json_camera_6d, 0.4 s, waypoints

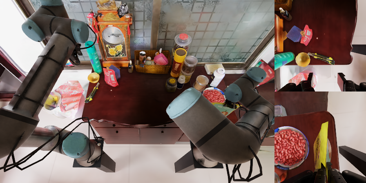R 552 82 960, 3 53 85, -14 84 -52, 6. L -318 -184 839, 2 53 85, -2 85 -53, 52. Camera 983, -3 -53 -84
{"right": {"position": [0.552, 0.082, 0.960], "rotation": [0.990, 0.100, -0.099, -0.137, 0.844, -0.518], "gripper": 0.006}, "left": {"position": [-0.318, -0.184, 0.839], "rotation": [1.000, 0.001, -0.029, -0.016, 0.848, -0.530], "gripper": 0.052}}

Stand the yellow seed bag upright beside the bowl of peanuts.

{"right": {"position": [0.552, 0.084, 0.964], "rotation": [0.990, 0.101, -0.095, -0.137, 0.842, -0.522], "gripper": 0.000}, "left": {"position": [-0.318, -0.184, 0.839], "rotation": [1.000, 0.000, -0.030, -0.016, 0.849, -0.528], "gripper": 0.052}}
